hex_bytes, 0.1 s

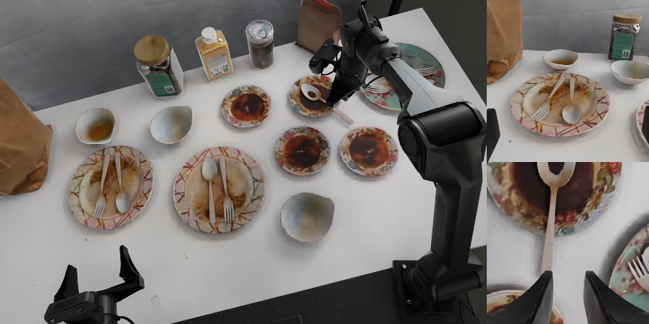R 162 740 527, 5 99 13, 65 -13 75, 23. L -363 660 121, -29 19 94, 95 -4 31, 100. Camera 838, -11 90 43, 99 12 0

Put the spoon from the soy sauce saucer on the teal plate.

7FF7F78308007DF814C45800800800800800800000
